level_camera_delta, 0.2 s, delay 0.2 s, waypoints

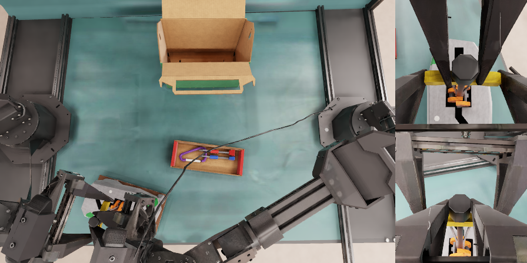R -177 459 -85, -86 44 25, 26 -4 97, 18. L -185 486 -81, 72 66 -20, -27 0 -96, 65. Camera 681, 2 98 19, 100 -2 0

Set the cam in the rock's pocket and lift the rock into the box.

R500499500499499502482 L500509502501499502490
